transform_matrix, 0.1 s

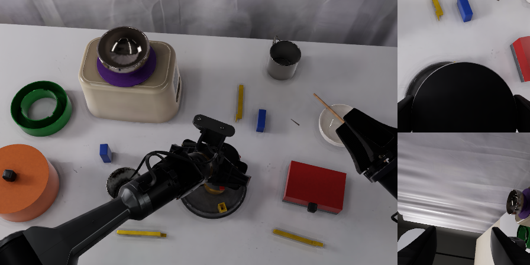R 290 -196 443, 74 68 3, 14 -11 -98, 50. L 329 -14 179, 45 -30 -84, -40 -91 11, 86. Camera 5 6 981, 43 3 -90, 7 -100 0
right matrix: 0.663 0.143 0.735 0.290 -0.728 -0.108 0.677 -0.196 0.176 -0.984 0.033 0.443; gripper: 0.050
left matrix: 0.798 -0.398 0.453 0.329 -0.286 -0.911 -0.297 -0.014 0.531 0.107 -0.841 0.179; gripper: 0.086

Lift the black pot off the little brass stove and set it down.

right matrix: 0.654 0.149 0.742 0.291 -0.734 -0.114 0.670 -0.197 0.184 -0.982 0.035 0.443; gripper: 0.049
left matrix: 0.847 -0.316 0.428 0.332 -0.157 -0.917 -0.368 -0.021 0.509 0.244 -0.826 0.200; gripper: 0.045
